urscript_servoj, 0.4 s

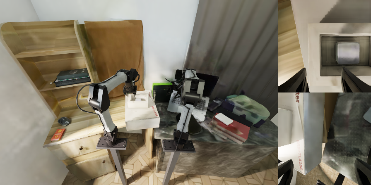R joints -14 101 94 -85 -33 -26, 326 -220 204, 10 54 -83, 22 -83 -51, 91. L joints -26 86 85 -71 -9 -24, 302 116 221, 35 0 -94, 0 -100 0, 51. Camera -405 -8 742, 82 7 -57, 6 -100 -3
servoj([-0.2503, 1.7674, 1.6422, -1.4887, -0.5794, -0.4536]) # right
rq_move(20) # right
servoj([-0.4484, 1.4932, 1.4796, -1.2323, -0.1560, -0.4246]) # left
rq_move(122) # left

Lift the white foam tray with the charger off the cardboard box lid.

servoj([-0.1044, 2.0766, 1.6173, -1.5016, -0.9546, -0.4484]) # right
rq_move(21) # right
servoj([-0.3931, 1.4786, 1.4271, -1.2091, -0.1378, -0.3657]) # left
rq_move(124) # left
